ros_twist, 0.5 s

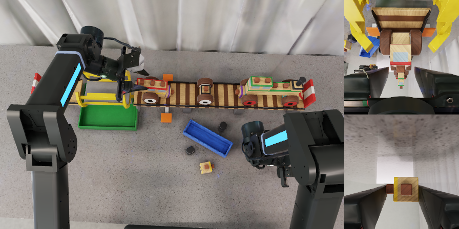R 275 -381 45, -1 -85 -52, 100 -2 2, 42. L 500 89 156, -3 -79 -62, 100 -4 0, 46. Camera 150 3 845, 33 1 -94, -1 -100 -1

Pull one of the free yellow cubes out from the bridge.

right_twist: {linear: {x: 0.000, y: -0.001, z: -0.019}, angular: {x: -0.01, y: 0.01, z: 0.01}}
right_gripper: {position: 0.000}
left_twist: {linear: {x: 0.000, y: 0.000, z: 0.000}, angular: {x: 0.00, y: 0.00, z: 0.00}}
left_gripper: {position: 0.047}
